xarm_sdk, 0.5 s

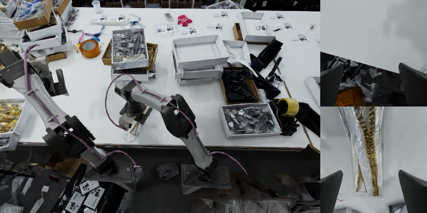R 293 109 53, -4 2 -100, 40 91 0, 87. L 239 445 270, 49 16 -86, 34 -94 1, 87. Camera -153 -22 878, 51 3 -86, 5 -100 0
right.set_servo_cartesian([292.9, 109.4, 52.6, 179.9, -2.2, 156.2])
right.set_gripper_position(850)
left.set_servo_cartesian([238.8, 445.0, 269.9, 179.3, -30.9, 20.0])
left.set_gripper_position(850)

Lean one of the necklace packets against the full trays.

right.set_servo_cartesian([293.6, 103.1, 21.5, 180.4, 0.8, 160.6])
left.set_servo_cartesian([238.8, 445.0, 269.9, 179.3, -30.8, 20.0])
